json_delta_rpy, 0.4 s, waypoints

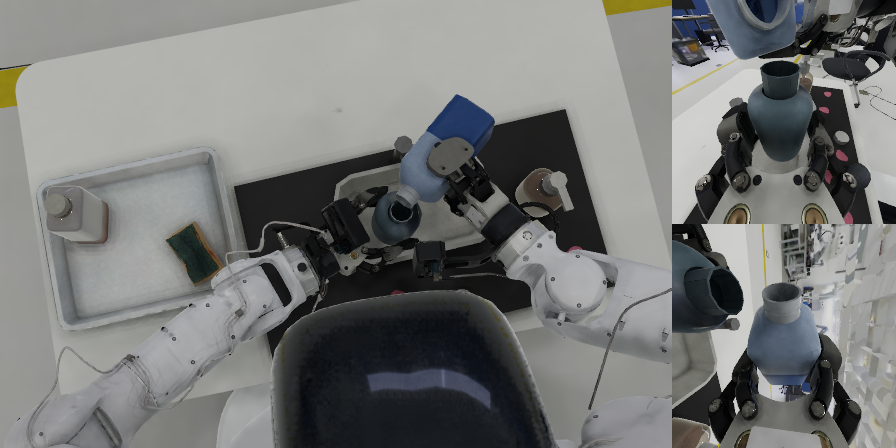R 389 -153 249, 82 54 -17, 21 0 98, 73. L 336 -99 154, 35 -93 -9, -94 -35 -1, 73. Camera 160 20 1348, 15 -2 -99, -16 -99 0

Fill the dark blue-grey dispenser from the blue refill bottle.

{"right": {"position": {"x": 12.2, "y": -12.1, "z": -14.0}, "rotation": {"roll": 12.3, "pitch": 10.5, "yaw": 1.1}, "grip": 0.27}, "left": {"position": {"x": 9.7, "y": 28.8, "z": 0.0}, "rotation": {"roll": -0.1, "pitch": 0.0, "yaw": 0.0}, "grip": 0.27}}
